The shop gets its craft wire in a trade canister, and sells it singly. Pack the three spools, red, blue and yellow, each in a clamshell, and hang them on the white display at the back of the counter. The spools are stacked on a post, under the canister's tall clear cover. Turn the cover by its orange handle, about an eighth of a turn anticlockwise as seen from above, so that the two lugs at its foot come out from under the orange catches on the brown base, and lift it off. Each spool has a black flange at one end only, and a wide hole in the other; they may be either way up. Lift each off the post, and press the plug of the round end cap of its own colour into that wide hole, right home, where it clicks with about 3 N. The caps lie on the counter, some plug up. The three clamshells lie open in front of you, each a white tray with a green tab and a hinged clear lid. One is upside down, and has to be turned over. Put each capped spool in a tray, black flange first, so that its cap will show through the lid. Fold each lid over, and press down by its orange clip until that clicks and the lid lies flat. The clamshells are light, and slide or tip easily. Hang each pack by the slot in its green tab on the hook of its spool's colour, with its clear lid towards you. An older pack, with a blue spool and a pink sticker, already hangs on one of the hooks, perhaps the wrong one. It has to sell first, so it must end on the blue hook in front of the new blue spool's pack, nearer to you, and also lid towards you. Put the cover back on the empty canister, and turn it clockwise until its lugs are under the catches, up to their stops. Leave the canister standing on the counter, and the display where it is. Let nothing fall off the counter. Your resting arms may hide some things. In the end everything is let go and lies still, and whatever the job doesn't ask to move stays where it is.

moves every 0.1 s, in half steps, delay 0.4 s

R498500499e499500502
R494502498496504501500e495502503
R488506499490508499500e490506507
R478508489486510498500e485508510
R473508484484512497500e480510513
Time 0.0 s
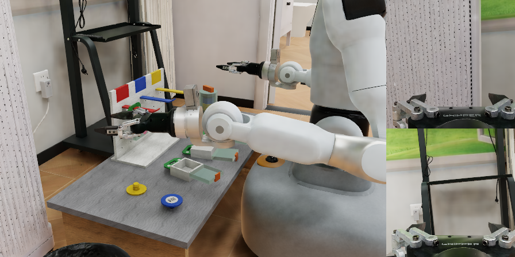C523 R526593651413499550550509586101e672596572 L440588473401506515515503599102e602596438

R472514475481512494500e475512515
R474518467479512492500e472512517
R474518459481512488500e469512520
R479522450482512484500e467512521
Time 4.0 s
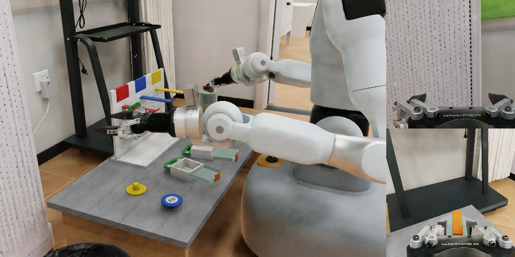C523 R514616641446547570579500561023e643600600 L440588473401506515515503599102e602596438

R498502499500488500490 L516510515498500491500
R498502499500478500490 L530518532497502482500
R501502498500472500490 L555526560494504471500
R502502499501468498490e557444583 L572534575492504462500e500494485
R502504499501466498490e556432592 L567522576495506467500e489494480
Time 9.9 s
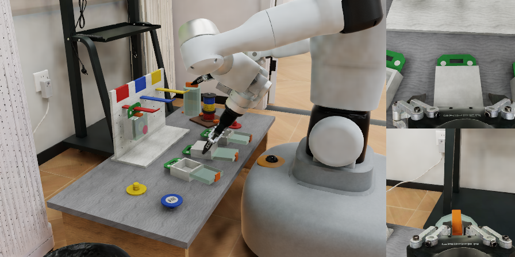C523 R496618663415549519521500598016e649563644 L510648557453587517535500594102e504543473

hold
hold
R498500499500500500540 L500502500501500498461
R498500499500500500540 L502500501501500498461
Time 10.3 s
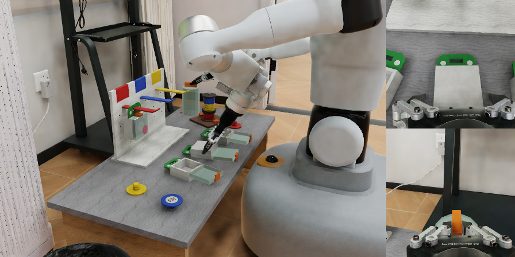C523 R495618663414547519521500598016e649564644 L510648558453587517535500594102e504541474

R496492501499500502540 L499500498500498500470
R493488502501500502540 L499500498500500500488
R495488503501500502540 L500500500500500500488
R495492503499500502531 L500500500500500500488
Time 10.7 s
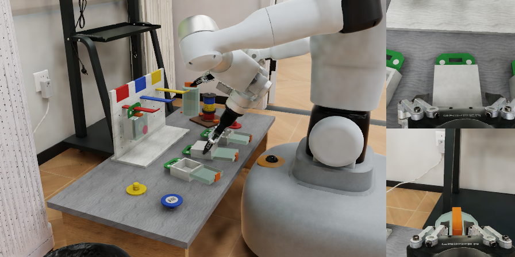C523 R496620663414548519521500598032e649564644 L511648558454587518535500594084e504541474

R498494501499500502516
R499496502500500500505
hold
hold
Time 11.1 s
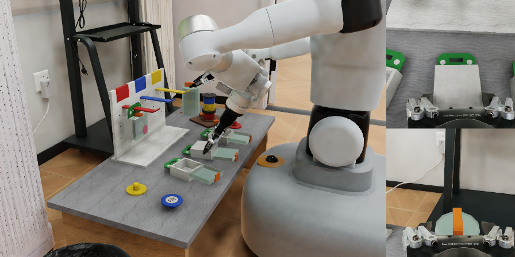C523 R495619663414548519521500598087e648564644 L511648558454587518535500594076e504541474

hold
R518484495 L499486502504504507490
R536470490 L499472502508508517490
R552460465489502501500 L502450501513514527490
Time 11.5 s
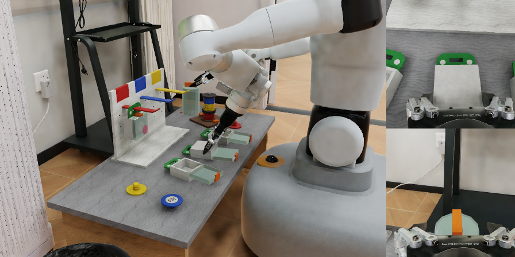C523 R495619663414548519521500598097e649563644 L511648558453587517535500594076e504541474

R556456437475502499500 L504438501518520532490
R539468409463500498500 L510432501519522535490
R524480399454500499500 L510432495518522537490
R515490392451500498500 L511436497526518524490e504512445
R516490396451502498500 L510442495533516510490e511526393
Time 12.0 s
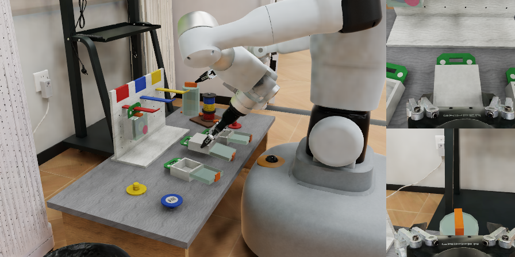C523 R503613659414549517523507597097e655558645 L509640558442577527541499591076e503539474

R512488395451502498500 L504470487531504486490
R515492394449502497500 L507488492527500471490
R515496394449502497500 L499488498528498469490e537514367
R515502394451502498500 L492484498528498469490e551524363
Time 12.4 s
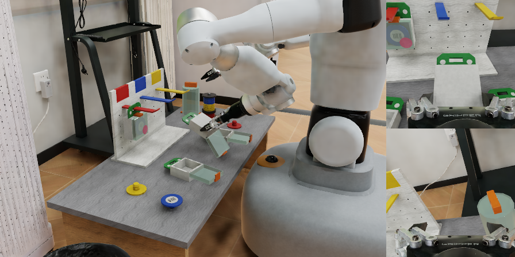C523 R508609639415553500524539589097e661554645 L510625560433555549555493583076e503537469

R515506394448502499500e515548465 L496492493527496466490
R515510394448502499500e514554458 L496486499529496467490
R515516394449504497500 L496486499529496467490e552506415
R515518394447504497500 L492488498528496469490e555510418
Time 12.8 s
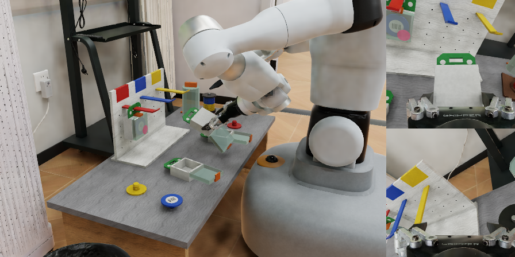C523 R510607618416551482527568568097e663558642 L511623558444556561552466578076e508538445

R516522390447502497500 L491490495531496465490
R515526392447502497500 L493490496531498465490
R516528394447502497500 L490492493529498465490
R516530396449502495500 L491492495529498465490
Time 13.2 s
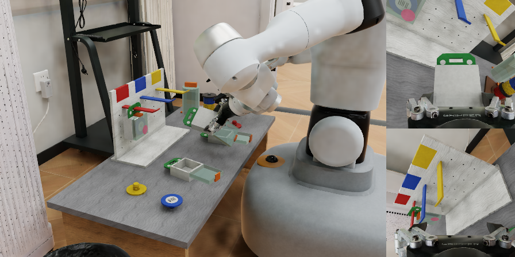C523 R513608597416542467529588538097e666568634 L512621558457555572538439570076e517539426

R514526417459502496500e510544438 L489490495531496465490
R510520436470502497500e508534450 L491492495529496465490
R505514468484502497500 L493494494529498465490
R504508487 L493494496531498465490e520522489
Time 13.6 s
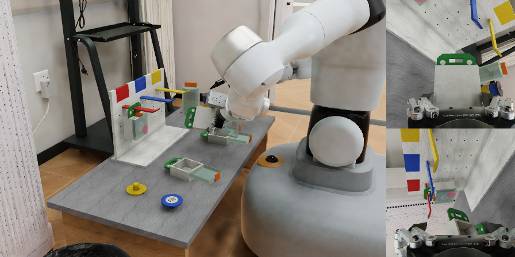C523 R515612575415528455530595503097e667577624 L512619558471548583518418554076e525539415

R502504499 L492496493529496465490e519526493
L492496493527496464490
L495496496523498471490
L498498499518500480490
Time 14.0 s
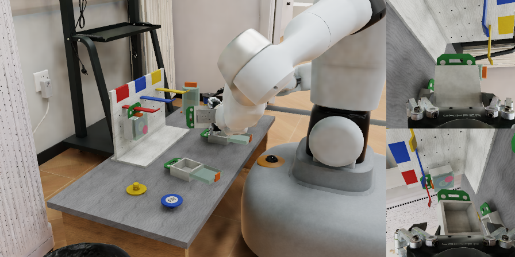C523 R517614565415521451531594486097e669583616 L512616558481534592494406534076e528540412

L500498500509500490490
Le507510496
L499496502e507508496
L499494502
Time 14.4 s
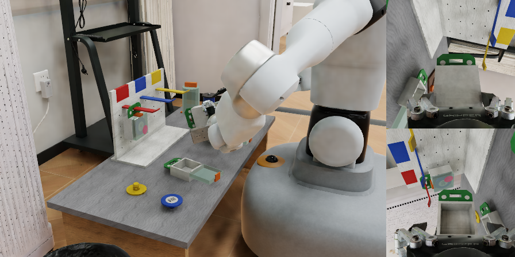C523 R517615565415521451531594486097e669583616 L511615557486521597472406516076e530544412

L500496500
hold
hold
hold
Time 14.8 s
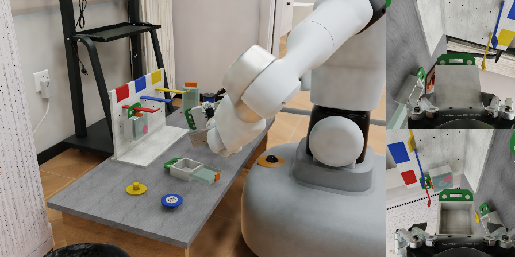C523 R517615565415521451531594486097e668583616 L511616557486519597469406514076e531546412

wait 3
R485504494
R470508489
R458510488
R454512486500500500500
R458510486
R467508486
R470506487
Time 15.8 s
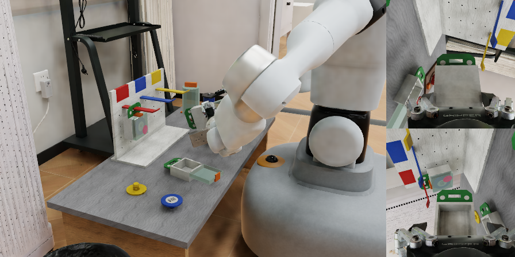C523 R514616563415521451532594486097e666586615 L511615557486519597469406514076e531546412

R472506488
R483502493
R492502500
hold
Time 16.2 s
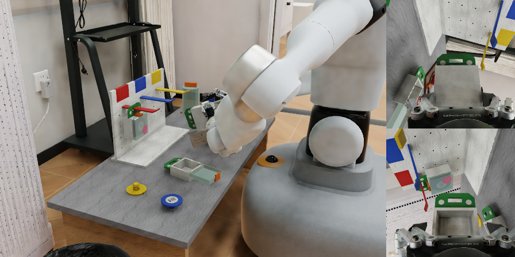C523 R506618560416521451532594485097e659591612 L511615557486519597469406514076e531546412

hold
hold
hold
R500500500500500500465
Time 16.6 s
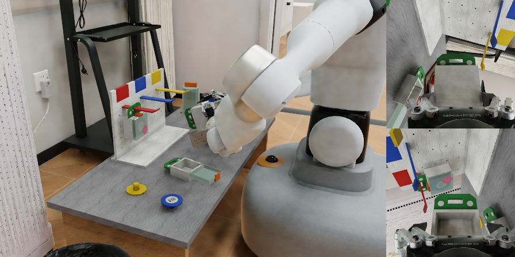C523 R504618559416521451532594485097e656592611 L511615557486519597469406514076e531546412

R500500500500500500465
R500500500500500500473
R500502500500500500487
R500502500500500500486
R500502500500500500486
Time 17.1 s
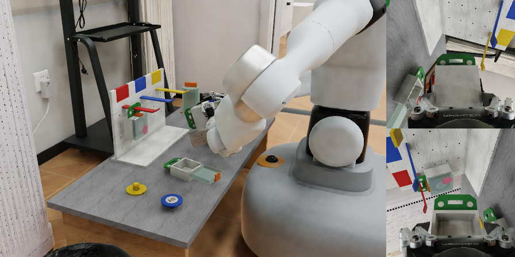C523 R503618559415521451532594486082e656592611 L511615557486519597469406514076e531546412

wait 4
L499498502500500500523
L499498502500500500523
L500500500500500500518
R500492500 L499506498498500499505
R500492500 L499508498
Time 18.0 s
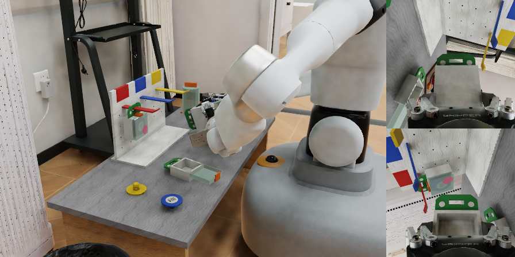C523 R503618559415521451531594485076e656592611 L511615557486519597469406514077e531546412

R500492500 L499506498
R500494500 L499504498
R507498519503498503490 L500500479
R515502536509498505490 L499496460
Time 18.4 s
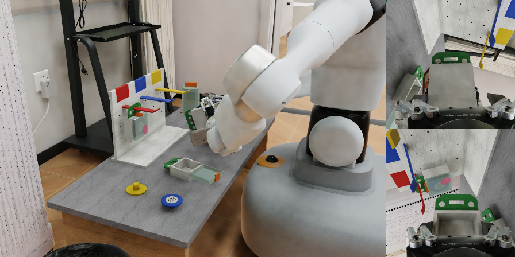C523 R504620559416521451532594486076e656592611 L511614558487518597469406514097e531546412

R511512534525496507490 L494494427499498502500
R507520519538492511490 L494492407501496502500
R501516502542490514490 L480502390503490511500
R499514496544490515490 L470508389503484518500e545474459
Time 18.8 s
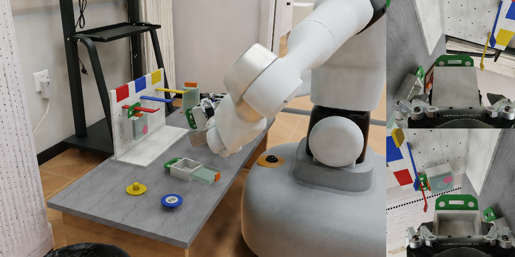C523 R505618561416520450530594487076e656591612 L511614555487519597469406514097e532544410

R498514493544490515490 L458518388503478524500e540486470
R498514493544490513490 L449516389507474527500
R498514493545492509490 L452522394505476526500
R498514493546492507490 L457524400503478524500
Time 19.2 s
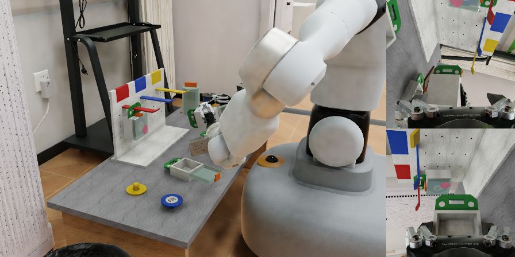C523 R506622565416527453522596515076e657589616 L508612537481515597474404510097e539537403

R498510491547494503490 L469520422501482517500
R498512493548496501490 L479518444500488513500
R497506489546498499490 L491508472500494506500
R497508491547500495490 L497508489
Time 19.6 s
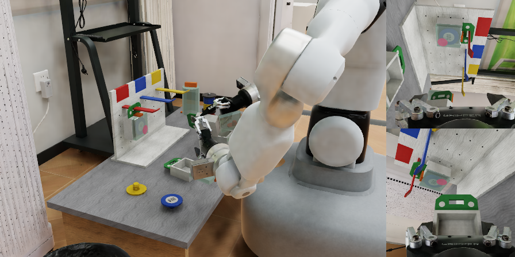C523 R505626564417535458513587547076e655587619 L497613516463504593493400501097e544536399

R496502484545500495490
R496502484545500495490
R496504484545500495490
R494506486546500493490
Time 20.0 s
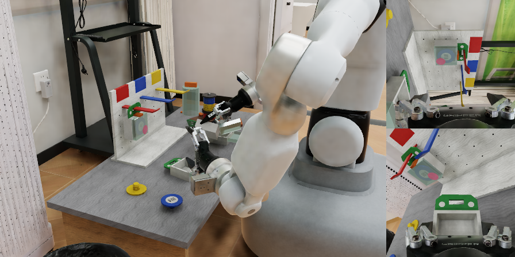C523 R505631565418550472514564575076e651588621 L493616506456500590500400500097e544537399

R494508486546502493490
R494506486546502493490
R498534485533500480490
R497554489522498469490e419512478
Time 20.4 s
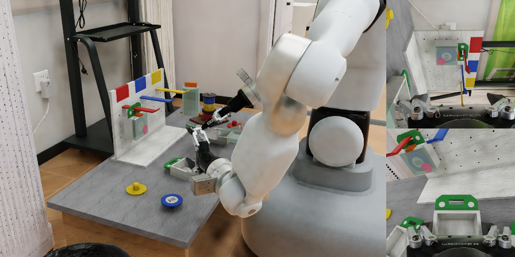C523 R505633565421560493517534592076e642592617 L493616506456500590500400500097e544537399

R494558498511500470490e423498498
R489548503502500478490
R494542505500500485490
R496534507500502494490e470486523
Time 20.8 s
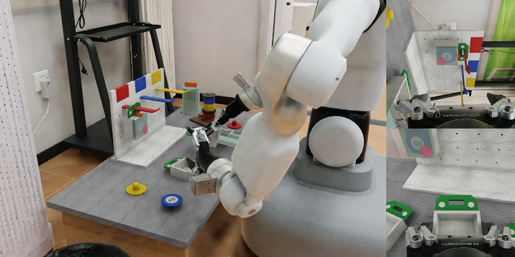C523 R506638563429569511520505598076e631597610 L493616506456500590500400500097e544537399

R496518505e476484526
R497506510
R500504506
R501504504
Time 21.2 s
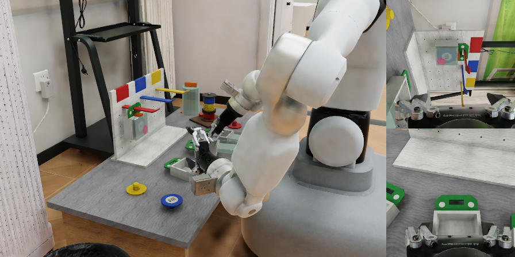C523 R505648562439579511520501598076e622597609 L493616506456500590500400500097e544537399

R501504504
R501504504
R501504504
R501504504
R501504504
R501504504
R501504504
R501504504
R501504504
R501504504502500499519
R501504504502500499519
R500500500500498500516
R500496494500498500505
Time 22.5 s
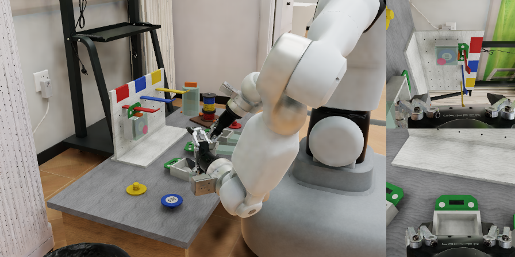C523 R504649562439579512520501598076e619595612 L493616506456500590500400500097e544537399

R501496498
R499496496
R499496496
R503478497
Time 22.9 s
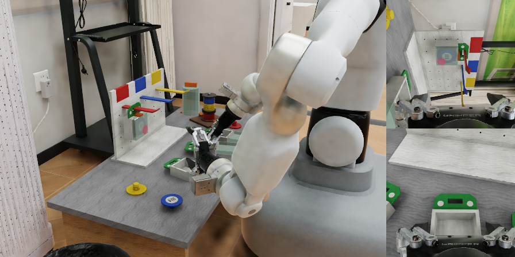C523 R505650563440579513521500598093e619595612 L493616506456500590500400500097e544537399

R509458497
R514430508e489476538
R519416520499500504500e489464557
R519424564503496511500
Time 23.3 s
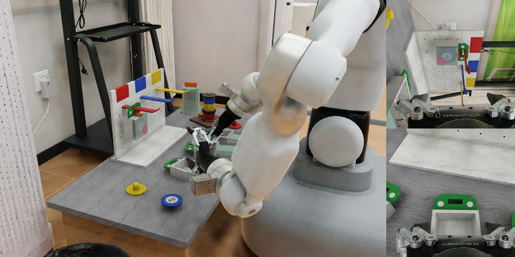C523 R505649563440579513520499598094e619595613 L493616506456500590500400500097e544537399

R526448589502496513500
R531464620503498511500e571410613
R533466620503496511500e576390610
R534464631507496512500
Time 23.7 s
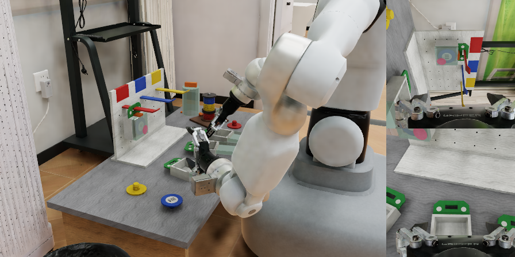C523 R508636565439578511519501598094e619590620 L493616506456500590500400500097e544537399

R536468625505496512500
R536468627505498512500
R537468630505498512500
R537468630505498512500
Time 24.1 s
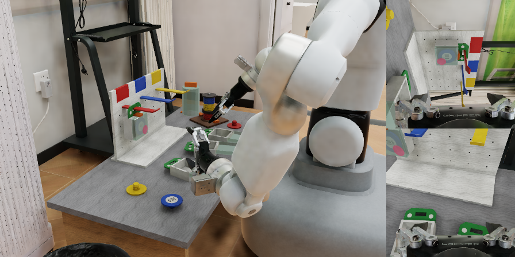C523 R514628586432573509515502599094e633573639 L493616506456500590500400500097e544537399

R538470632507498510500
R537472630507498510500
R536474625505498510500
R528482602505500506500
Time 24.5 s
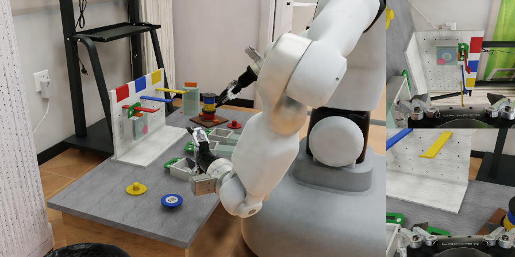C523 R520622609425566507511503599094e650550650 L493616506456500590500400500097e544537399

R522488580505500504500
R509492540
R506500521
R501500504
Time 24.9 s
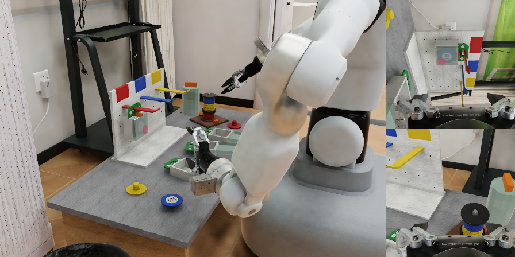C523 R526616631420559506508501600094e662528652 L493616506456500590500400500097e544537399

hold
hold
hold
hold
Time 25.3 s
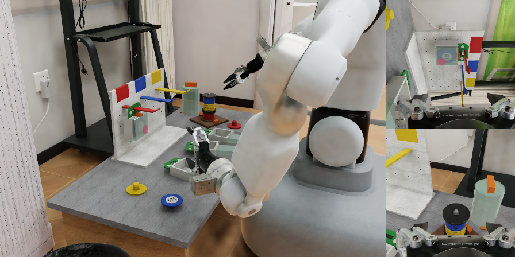C523 R528614638419558506508500600094e664523652 L493616506456500590500400500098e544537399

R486510504500502500489
R470520504500502500489
R456528502499500502492
R449532504
R455530503
R463522504
R468516503
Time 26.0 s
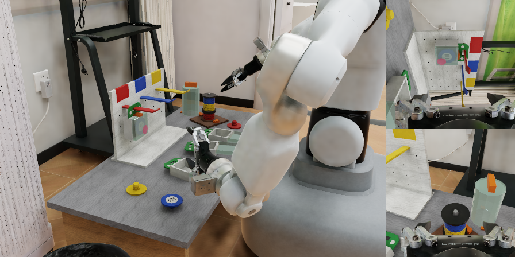C523 R525617638419558507508500600084e662527652 L493616506456500590500400500098e544537399

R470516504
R481508501
R492502500
hold
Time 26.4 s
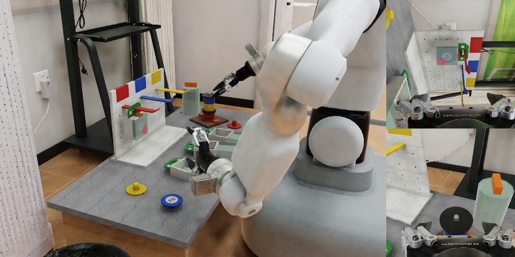C523 R517623639419558507508500600084e657538652 L493616506456500590500400500098e544537399

hold
hold
hold
R500500500500500500461 L500500500500500500475
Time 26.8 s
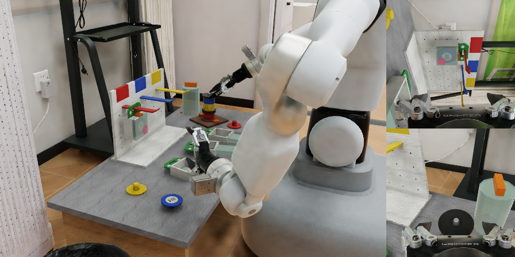C523 R514624639418557507508500600084e655541652 L493616506456500590500400500098e544537399

R500500500500500500461 L500500500500500500475
R500500500500500500472 L500500500500500500482
R500500500500500500486
R500500500500500500486
R500500500500500500486
hold
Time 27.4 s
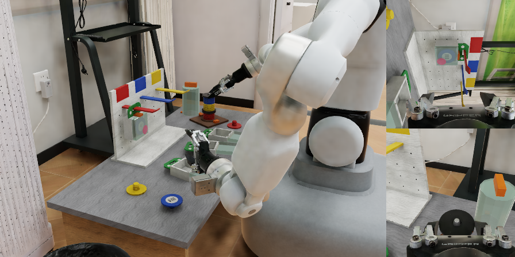C523 R514624639418557507508500600059e655541652 L493616506456500590500400500075e544537399

R500486500 L511498520499500498500
R500472500 L522496538498500493500
R498444499 L542488569497498489500
R498426499 L553486589494496486500
R497428495498500501490 L567478605495496482500
R497442489495502503490 L570478610495496480500
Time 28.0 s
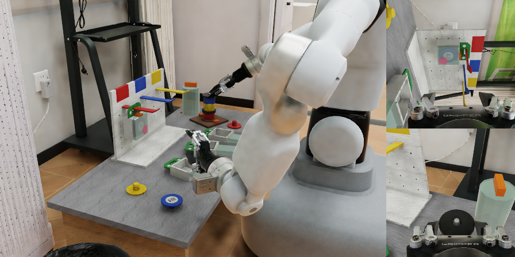C523 R514623639419558507508500600060e655540652 L495616508455502589499400502073e544537399

R500468473485506502490 L572476615497498480500
R502486459474508503490 L573476613497498480500e501556519
R502498444463510504490 L568476608495498482500e503566524
R503506434457514504490 L566476603495496482500
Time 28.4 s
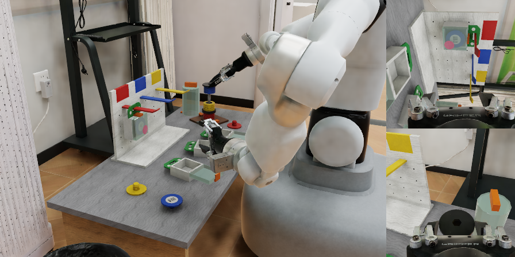C523 R514612639419558507509502600060e658535653 L504616525452513587488401508073e544538399

R503508426453514505490 L551478582498498487500
R504508422453514505490 L542482562501500490500
R506508424453514503490 L518492532e511534514
R504508422453514503490 L508494515e516520501
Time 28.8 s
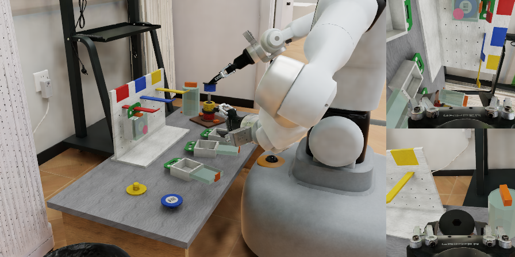C523 R514609631418557501517523596060e658534653 L517614546452525584475404513073e543548403

R504508424453514505490
R504510422451514504490
R508514423451516502490
R508512423453516503490
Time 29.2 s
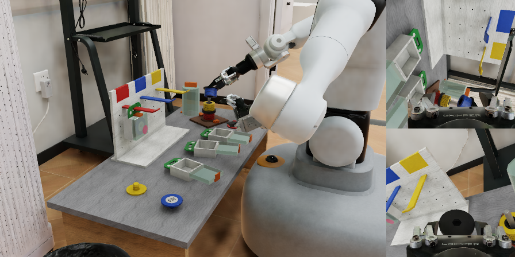C523 R515611617416553491526554580060e658538652 L524611556453528584469406514073e543557408

R509512421453514503490e509556478 Le514508496
R507512421451514502490e510560472 Le516510494
R506510424451516504490
R506508424451516504490
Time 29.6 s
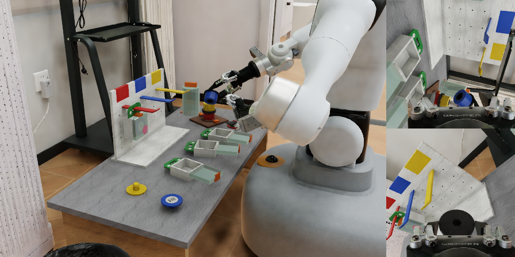C523 R515612603413546485531578554060e658545650 L523611556453528584469406514073e544557408

R507512427451514502490
R506514429453514503490
R506514445464512502490
R507512456471510500490 Le516508494
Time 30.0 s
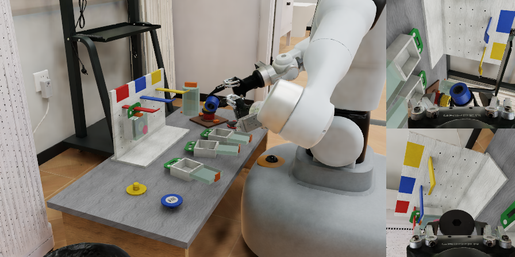C523 R516614588409537480533592521060e659556645 L524611556453528584469406514073e546558407

R504506478485506500490 Le514508496
R503504490
hold
hold
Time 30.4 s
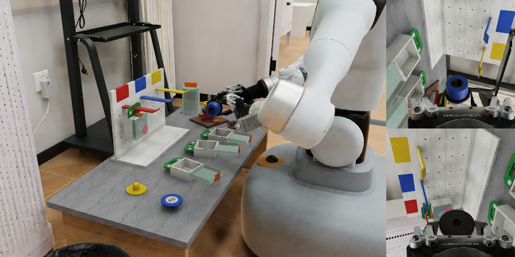C523 R517615575407529478531595491060e660567638 L524611556453528584469406514073e546558407

hold
hold
hold
hold
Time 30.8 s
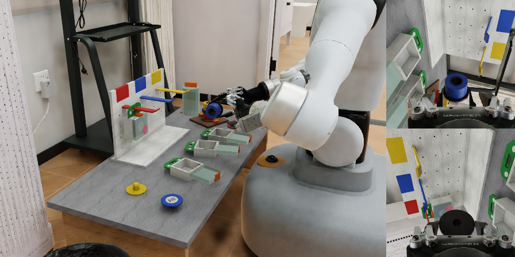C523 R517616574406528479531594486060e660569636 L524611556453528584469406514073e547559407

hold
L490504512
L481508523
L470510533
